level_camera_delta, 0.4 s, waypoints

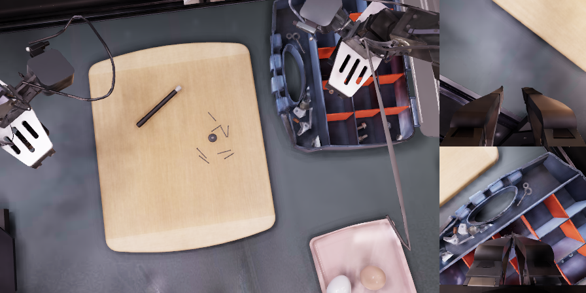R 191 810 271, -24 96 16, 49 -2 87, 0. L -290 765 142, 0 100 0, 68 0 -73, 21. Camera 888, 0 99 16, 100 0 0

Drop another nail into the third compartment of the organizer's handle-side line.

R499507501501500500500 L500500500500500500501
